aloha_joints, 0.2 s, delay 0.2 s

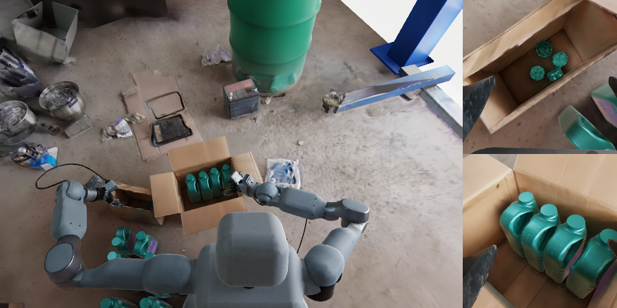R joints -6 52 -57 104 67 -22 13, 501 100 338, 48 68 -56, 82 -58 -1, 101. L joints -19 -1 70 -63 -38 9 66, 413 618 343, 30 -30 -91, -71 -71 0, 100. Camera -105 27 1610, 52 2 -86, 1 -100 -2
[-0.325, -0.025, 1.224, -1.106, -0.671, 0.154, 1.147, 0.99, -0.100, 0.901, -0.990, 1.810, 1.164, -0.386, 0.226, 1.00]

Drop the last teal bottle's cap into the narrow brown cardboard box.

done
